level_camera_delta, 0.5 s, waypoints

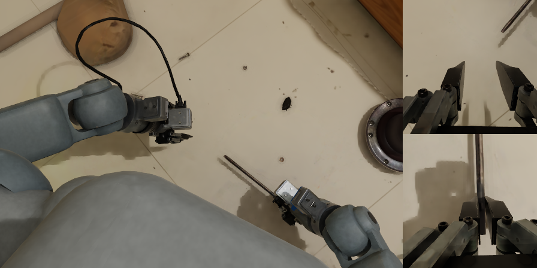R 191 1148 37, -32 92 25, 63 1 78, 8. L -28 1037 192, 52 85 2, 2 1 -100, 34. Camera 1207, 0 99 17, 100 0 0

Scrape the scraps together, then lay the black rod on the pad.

R484489552501470501492 L546546477500520511499
